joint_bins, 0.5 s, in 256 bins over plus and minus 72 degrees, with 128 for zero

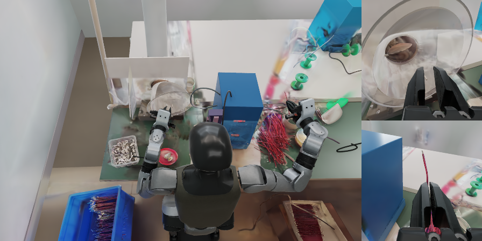R joints -9 -62 -51 1 38 46 51, 309 -353 282, 95 26 -18, 28 -96 8, 1. L joints -16 23 1 -35 -18 43 -5, 360 126 183, 96 -28 -9, -28 -95 -12, 13. Camera -249 104 1060, 53 -3 -85, -3 -100 2

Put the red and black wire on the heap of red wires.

117 124 172 153 108 131 119 0 111 108 118 180 146 108 150 41
